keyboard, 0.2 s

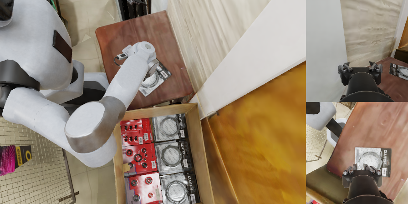R -58 944 305, -6 100 2, 71 3 70, 29. L -19 823 685, 92 30 -24, -24 -1 -97, 90. Camera 976, 0 98 22, 100 0 0

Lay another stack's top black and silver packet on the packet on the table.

R> d8 r41 s19 i1 e2
